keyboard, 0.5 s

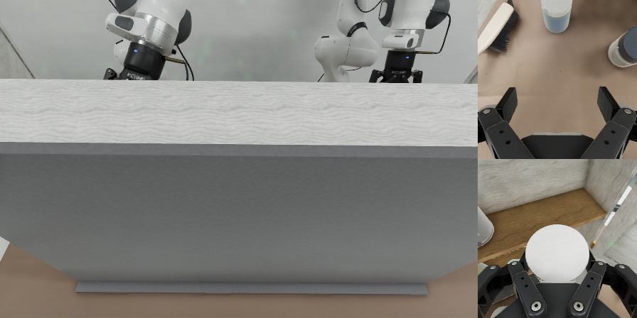R -236 428 411, -34 59 -73, -91 -1 41, 77. L 483 606 680, 0 88 -47, -100 0 1, 88. Camera 879, 1 80 60, 100 -1 0

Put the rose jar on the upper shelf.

R> d21 r28 s3 q18 x40
